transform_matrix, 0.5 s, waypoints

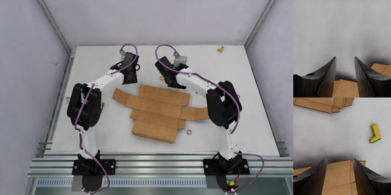R 411 -122 80, 57 -37 -74, -33 -92 20, 44. L 451 151 70, 62 8 -78, 12 -99 0, 30. Camera -167 21 946, 50 4 -87, 0 -100 -4
right matrix: 0.755 -0.332 0.566 0.411 -0.130 -0.921 -0.367 -0.122 0.643 0.204 -0.738 0.080; gripper: 0.044
left matrix: 0.772 0.122 0.624 0.451 0.093 -0.993 0.079 0.151 0.629 -0.003 -0.777 0.070; gripper: 0.030

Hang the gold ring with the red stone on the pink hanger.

right matrix: 0.404 -0.491 0.771 0.485 -0.220 -0.871 -0.439 -0.030 0.888 0.008 -0.460 0.046; gripper: 0.043
left matrix: 0.653 -0.028 0.757 0.405 0.074 -0.992 -0.101 0.287 0.754 0.122 -0.646 0.128; gripper: 0.021
